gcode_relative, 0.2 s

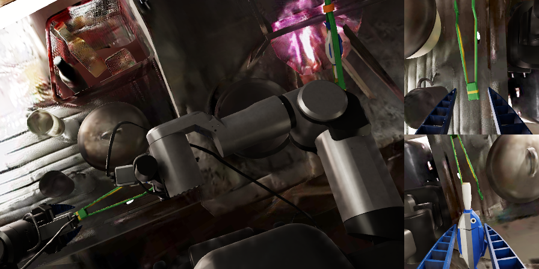R 288 86 124, 4 24 -97, 99 -16 0, 45. L 267 351 27, 13 -45 -88, -99 -8 -10, 51. Camera 183 9 1001, 19 -7 -98, -32 -95 0

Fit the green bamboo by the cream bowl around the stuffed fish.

T1 G91 G1 X0.0 Y0.0 Z0.0 A0.0 B0.0 C0.0 S0.2
T2 G91 G1 X0.1 Y20.5 Z-19.5 A4.8 B4.8 C5.2 S51.5
